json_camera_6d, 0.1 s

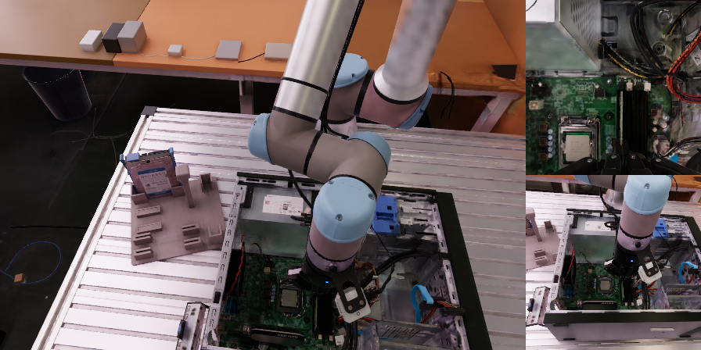R 106 232 704, 0 62 78, 99 9 -7, 3. Camera 756, 0 -62 -79
{"arm": {"position": [0.106, 0.232, 0.704], "rotation": [0.118, -0.778, 0.617, 0.993, 0.093, -0.073], "gripper": 0.003}}

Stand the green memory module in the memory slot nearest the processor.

{"arm": {"position": [0.106, 0.236, 0.709], "rotation": [0.116, -0.779, 0.617, 0.993, 0.091, -0.072], "gripper": 0.000}}
